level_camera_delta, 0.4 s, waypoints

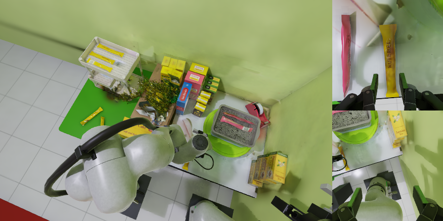R 386 627 -94, 15 97 21, 82 0 -57, 91. L 144 1075 136, 0 100 0, 92 0 -40, 42. Camera 1134, 0 93 36, 100 0 0

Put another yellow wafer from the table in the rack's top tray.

R500500500500500500501 L504548497500497500499
